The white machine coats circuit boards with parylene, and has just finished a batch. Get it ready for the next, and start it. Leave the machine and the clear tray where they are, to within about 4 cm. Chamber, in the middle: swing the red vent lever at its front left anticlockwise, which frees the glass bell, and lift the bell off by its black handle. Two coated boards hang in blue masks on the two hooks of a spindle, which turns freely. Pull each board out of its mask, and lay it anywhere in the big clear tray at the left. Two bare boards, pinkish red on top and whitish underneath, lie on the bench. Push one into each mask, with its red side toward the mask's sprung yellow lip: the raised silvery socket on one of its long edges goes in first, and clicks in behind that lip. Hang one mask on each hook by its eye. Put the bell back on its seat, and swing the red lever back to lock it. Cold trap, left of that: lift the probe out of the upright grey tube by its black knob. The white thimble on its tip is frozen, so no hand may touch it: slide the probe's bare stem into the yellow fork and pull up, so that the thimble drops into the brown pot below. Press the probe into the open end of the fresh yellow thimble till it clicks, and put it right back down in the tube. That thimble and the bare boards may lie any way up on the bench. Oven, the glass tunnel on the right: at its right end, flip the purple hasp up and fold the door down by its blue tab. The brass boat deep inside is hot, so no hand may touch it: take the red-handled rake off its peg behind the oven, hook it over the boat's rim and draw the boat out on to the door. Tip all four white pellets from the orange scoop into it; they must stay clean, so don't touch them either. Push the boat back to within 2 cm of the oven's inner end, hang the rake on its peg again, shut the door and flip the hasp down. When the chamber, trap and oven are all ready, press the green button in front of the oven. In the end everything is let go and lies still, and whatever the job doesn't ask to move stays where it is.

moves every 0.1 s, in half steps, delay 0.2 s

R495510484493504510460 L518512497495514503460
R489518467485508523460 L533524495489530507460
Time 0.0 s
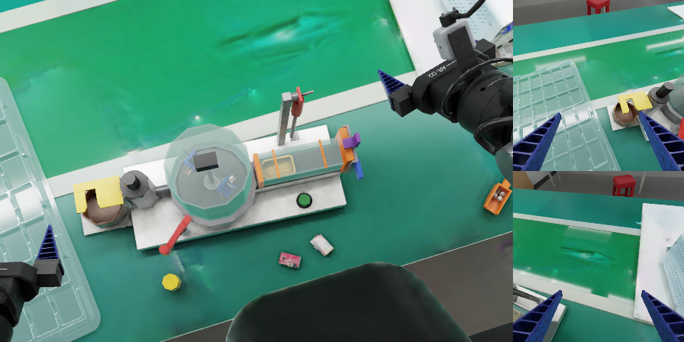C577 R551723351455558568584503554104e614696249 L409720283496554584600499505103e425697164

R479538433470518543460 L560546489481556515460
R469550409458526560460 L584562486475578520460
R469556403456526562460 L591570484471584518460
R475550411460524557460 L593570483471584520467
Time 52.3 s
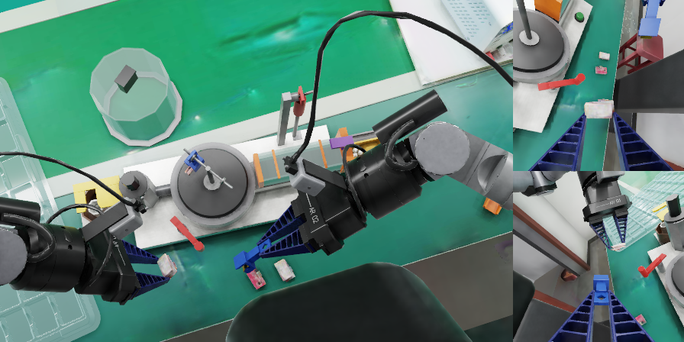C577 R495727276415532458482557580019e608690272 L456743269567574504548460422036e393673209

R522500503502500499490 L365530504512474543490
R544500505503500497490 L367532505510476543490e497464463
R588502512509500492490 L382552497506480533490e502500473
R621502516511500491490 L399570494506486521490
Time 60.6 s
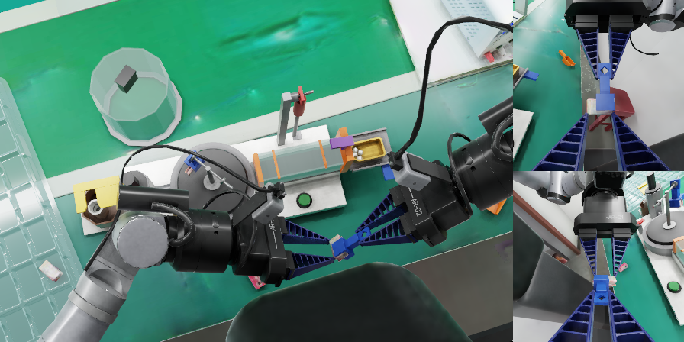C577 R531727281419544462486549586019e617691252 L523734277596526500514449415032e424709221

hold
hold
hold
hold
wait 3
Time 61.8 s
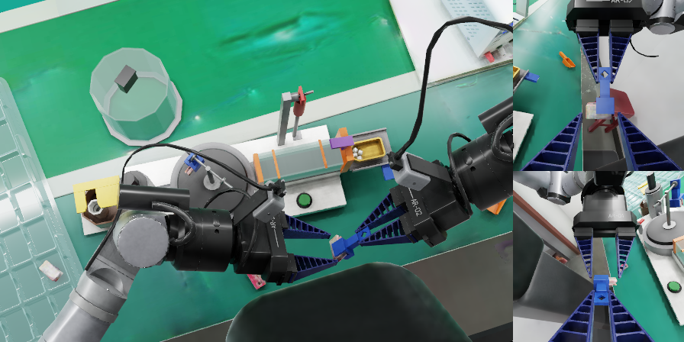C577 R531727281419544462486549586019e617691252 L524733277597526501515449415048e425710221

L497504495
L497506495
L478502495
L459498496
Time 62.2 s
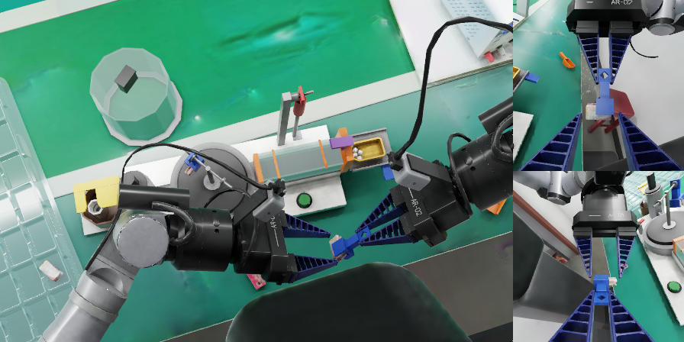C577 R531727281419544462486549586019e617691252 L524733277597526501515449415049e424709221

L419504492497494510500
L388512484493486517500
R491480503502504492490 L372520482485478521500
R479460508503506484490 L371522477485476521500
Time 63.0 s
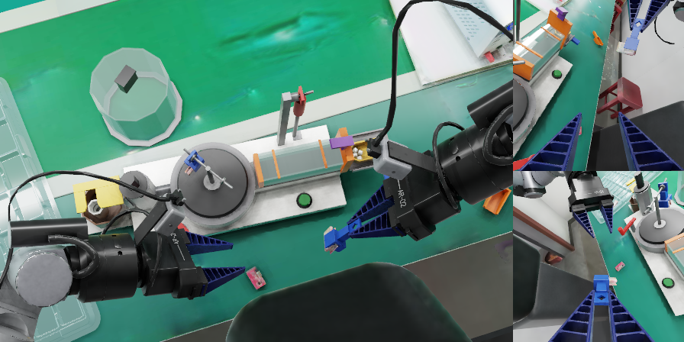C577 R525716284425559469503550587019e617684262 L485736274588544517542443429049e406696202

R409446539524524442490e361394679 L369524477486472519500
R403482531526530437490e309398659 L367524476486470519500
R396534527529534434490e273416625 L367526476486470519500
R396576531533536433490e252432579 L367524478488470517500
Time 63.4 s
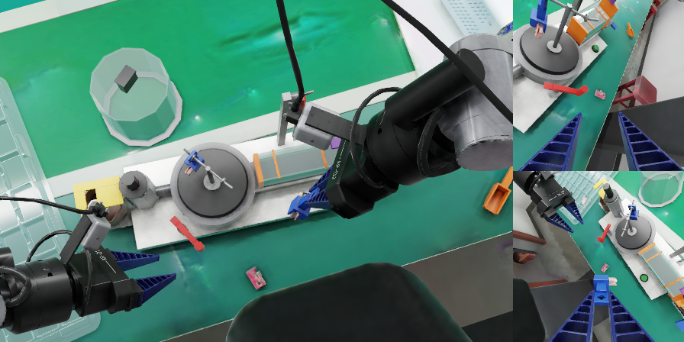C577 R509703291448584486533535588019e600667292 L458739270577557530563444446049e399685189

R429600520523522453490e326474528 L375524478489470515500e502470461
R464606514513512472490 L385522479491474514500e504478468
R484604510504506487490 L422516482493482510500
R491598503 L450512487494490506500
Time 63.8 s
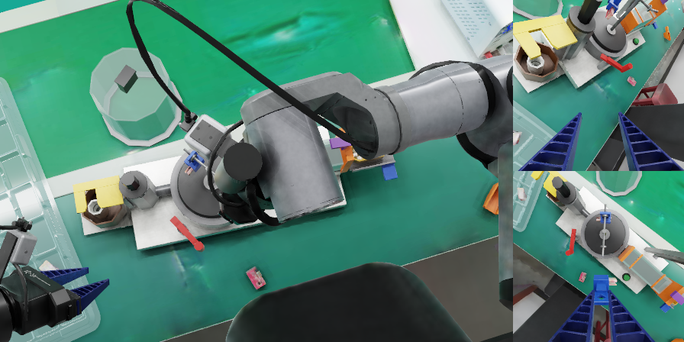C577 R491718296482598510559502581019e562658306 L432743267562567541579449466049e398676180

R491572510e497522495 L476508490497496503500
R484546510e488506498 L492504491
R488518511 L498504493
R497504503 L499504496
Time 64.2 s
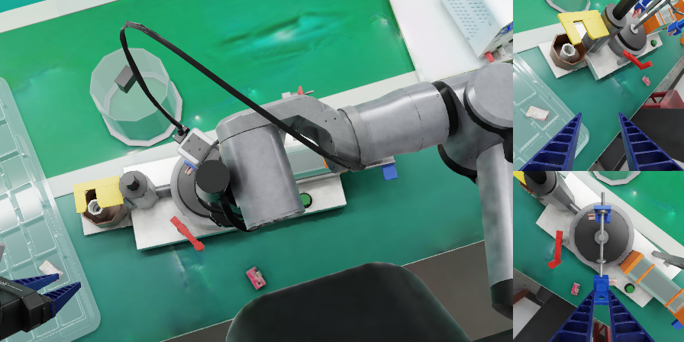C577 R488736298486598511560500580019e558665305 L423745266556570544583451473049e398674178

L500504494
L500504494
L500504494
L498504493
L498504493
L500504494
L500504494
L500504494
L500504494
L498504493
L500504494
L499502496
L499502496
L499502496
L499502498
L499502498
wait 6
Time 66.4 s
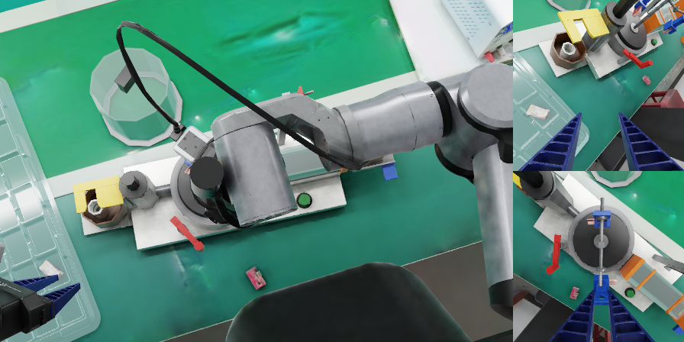C577 R487737299486598511560499580019e556665305 L422745265556571543583451473049e398674177

hold
R491504503500506500490
R481506509502512501490
R479508514502508501490
R482510518
R484510518
R488512513
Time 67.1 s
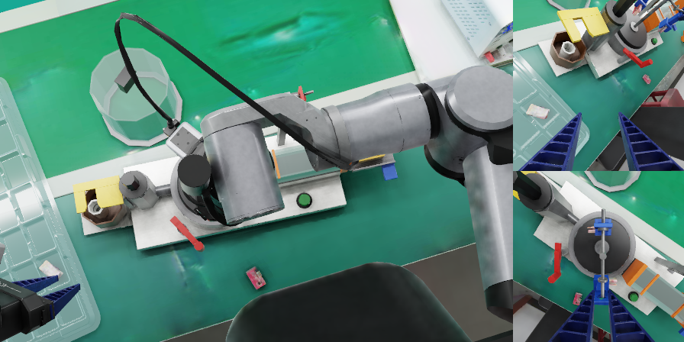C577 R484738301486598512564499577019e553666305 L422745265556571543583451473049e398674177

R494508506500500500519
R499504504500500500519
R501502502500500500514
hold
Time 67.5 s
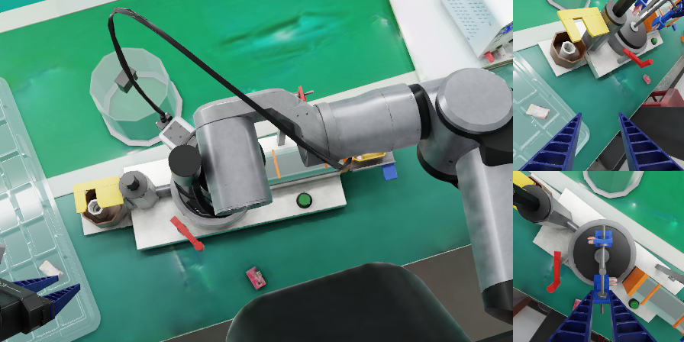C577 R481740303486598512564500577028e551666304 L422745265556571543583451473049e398674177

hold
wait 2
R502480501
R502458501
R489442507
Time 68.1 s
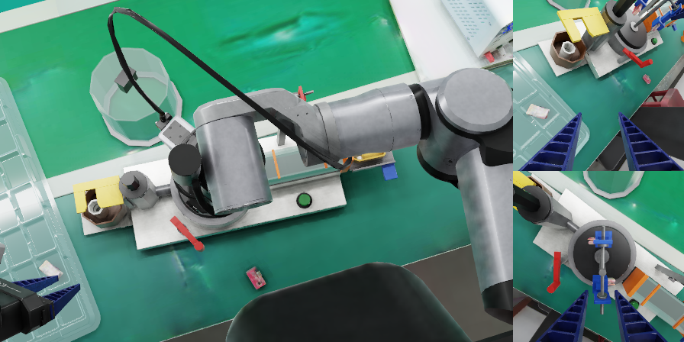C577 R482739303486598512564499577036e551665304 L422745265556571543583451473049e398674177

R483442514
R455466538500502500500
R430492556
R444500548
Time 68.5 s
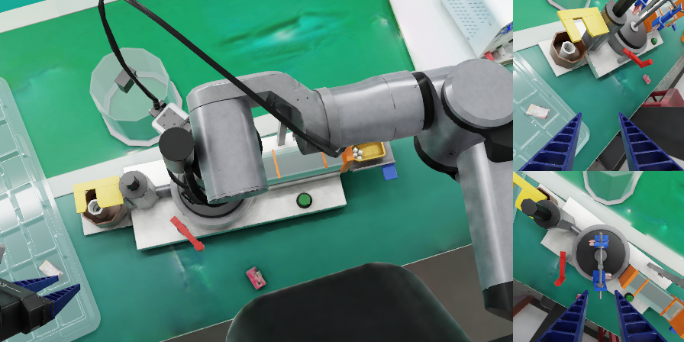C577 R479730305487598512563499577036e549661305 L422745265556571543583451473049e398674177

R465500533498504499500
R483500516
R494498505
R496496499
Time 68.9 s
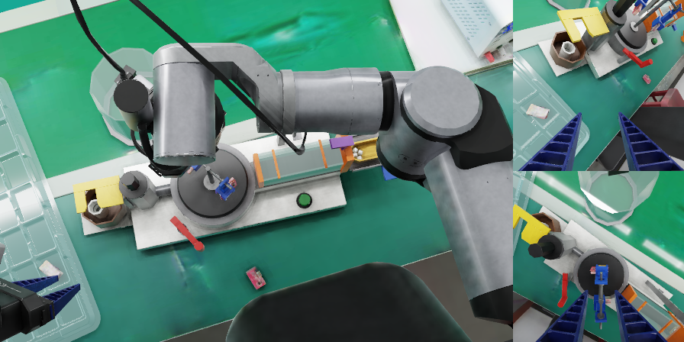C577 R469730314487599511564500577036e539659302 L422745265556571543583451473049e398674177

R496496499
R496498499
hold
R499498498
hold
R499498498
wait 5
R500514500
R502528501500504500500
R502542499
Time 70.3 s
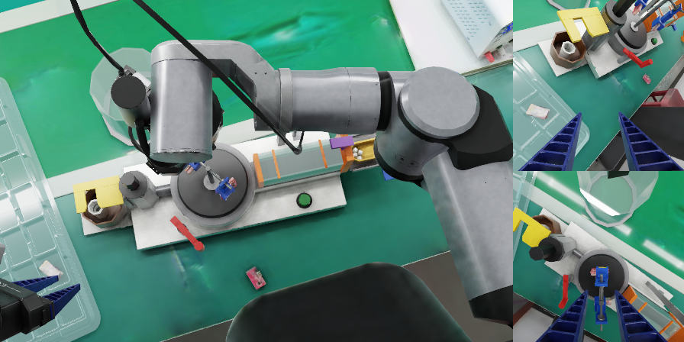C577 R469730314487598511564500576036e538660302 L422745265556571543583451473049e398674177

R502548499
R502542499
R502534501
R500520500501500498464
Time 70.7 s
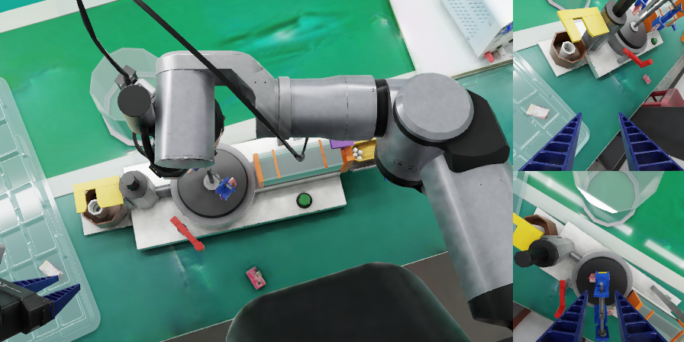C577 R469737314487598511566500575036e539663301 L422745265556571543583451473049e398674177

R502508499501502498464
R502502499500500500480
R502502501500498500482
R502504501500500500482
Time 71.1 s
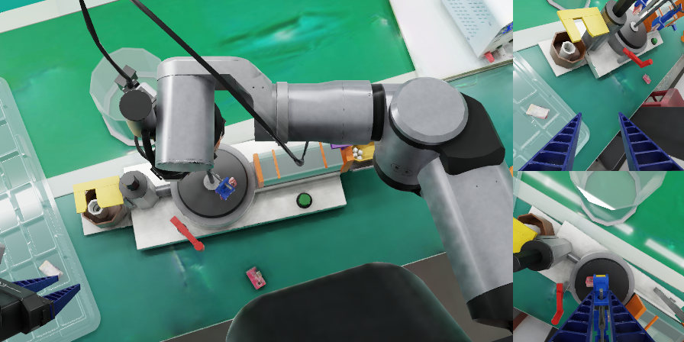C577 R469740314487598512566500575019e538665301 L422745265556571543583451473049e398674177

R502504499499500498482
R494496506
R485490514
R470482529
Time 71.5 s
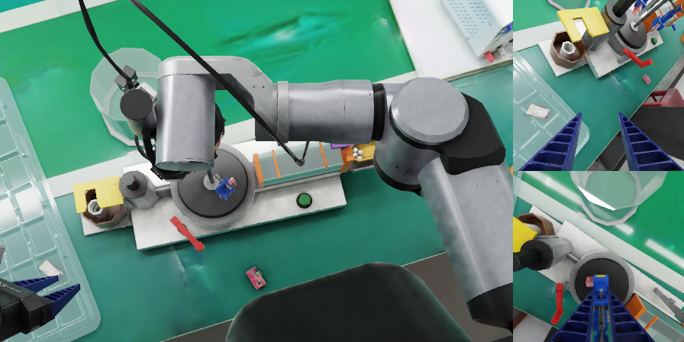C577 R469740314487599511566500575019e537664301 L422745265556571543583451473049e398674177

R462480534
R468456528
R477434520
R488412511501500504490 L521498500501508498500
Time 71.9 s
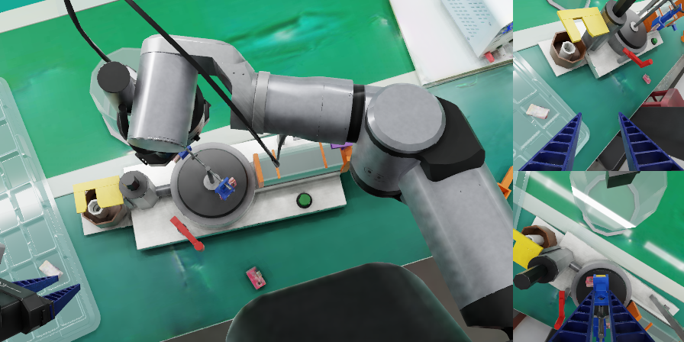C577 R463736319488599511566500576019e531661298 L422745265556571543583451473050e398674178

R498402499 L540494500501516496500
R525430468491486522490 L580486499505532491500
R543466434483474543490 L613480501507546485500
R575498406475464559490e717578535 L629476502507550483500
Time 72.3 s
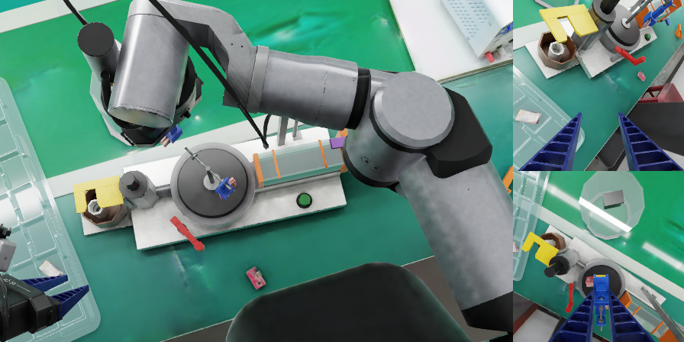C577 R462719320483598509565504576019e535655299 L428744265561569538579449465050e398675180

R580506382473458569490 L631474503507552483500
R589522381476462572490 L632474501507554483500
R583530387478468571490 L629476502507552483500
R555524431486484540490 L575486502505530491500
